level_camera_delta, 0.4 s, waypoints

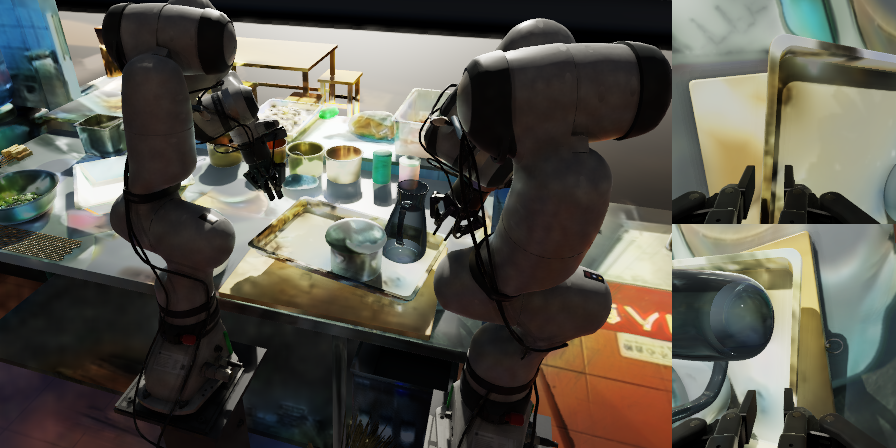R 251 670 997, -30 93 21, 85 36 -38, 26. L -173 708 1244, 35 93 -13, 85 -37 -38, 27. Camera 865, 0 54 84, 100 0 0

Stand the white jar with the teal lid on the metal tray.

R481387493506478501499 L450477469475466500499
